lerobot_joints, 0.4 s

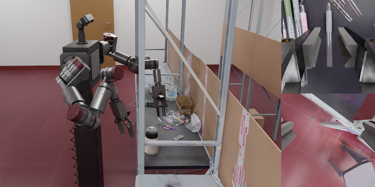R joints 135 -27 -88 -123 84 130 12, 313 -471 136, 30 -1 -95, 63 -75 21, 82. L joints 11 101 -19 -43 -68 72 -2, 471 -5 57, 14 -31 -94, -91 -42 0, 23. Camera 519 -1775 855, -10 93 -34, 99 11 0
{"right_j1.pos": 135.1, "right_j2.pos": -27.1, "right_j3.pos": -87.7, "right_j4.pos": -123.3, "right_j5.pos": 83.6, "right_j6.pos": 130.3, "right_j7.pos": 11.9, "right_grip.pos": 99, "left_j1.pos": 11.3, "left_j2.pos": 100.9, "left_j3.pos": -18.8, "left_j4.pos": -43.2, "left_j5.pos": -68.2, "left_j6.pos": 71.7, "left_j7.pos": -1.9, "left_grip.pos": 28}

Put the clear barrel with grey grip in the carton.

{"right_j1.pos": 135.1, "right_j2.pos": -27.1, "right_j3.pos": -87.7, "right_j4.pos": -123.3, "right_j5.pos": 83.6, "right_j6.pos": 130.3, "right_j7.pos": 11.9, "right_grip.pos": 99, "left_j1.pos": 13.7, "left_j2.pos": 101.0, "left_j3.pos": -17.8, "left_j4.pos": -42.3, "left_j5.pos": -67.0, "left_j6.pos": 69.1, "left_j7.pos": -1.3, "left_grip.pos": 29}
